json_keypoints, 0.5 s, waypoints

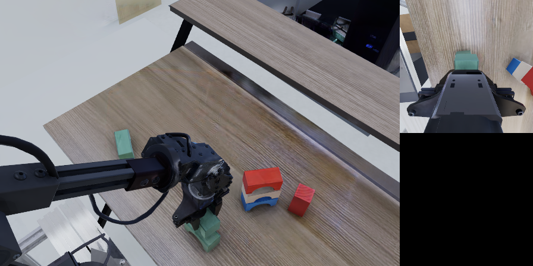R 202 -18 74, 0 1 -100, 99 -14 0, 30. Camera 38 -180 589, 43 43 -79, 71 -70 0
{"arm": {"points": [202.4, -18.9, 193.6, 177.7, -14.1, 73.7, 226.8, -21.2, 73.6]}}

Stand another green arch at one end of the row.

{"arm": {"points": [195.5, -83.4, 182.4, 185.4, -83.0, 62.4, 205.3, -84.0, 62.4]}}
